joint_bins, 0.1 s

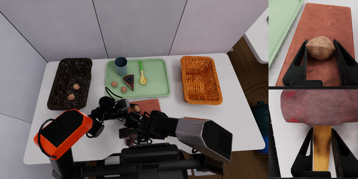R joints 64 117 -77 38 7 -29, 144 8 18, -1 32 -95, 100 4 0, 24. L joints -35 114 -31 -61 -37 14, 267 3 58, 22 -93 -30, -97 -23 1, 36. Camera 50 29 766, 42 -3 -91, -7 -100 0

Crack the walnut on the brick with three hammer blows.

124 121 128 132 137 133 0 128 128 128 128 128 128 0
